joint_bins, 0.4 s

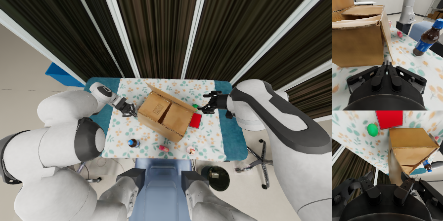R joints -12 -9 2 -137 57 127 27, 528 -209 294, 32 63 -71, -89 46 1, 85. L joints 0 36 16 -107 -44 95 112, 495 233 80, -36 -70 -61, -89 46 -1, 1. Camera 249 -12 842, 36 1 -93, 5 -100 1

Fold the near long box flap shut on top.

126 101 125 104 125 123 127 255 128 128 128 128 128 128 128 0
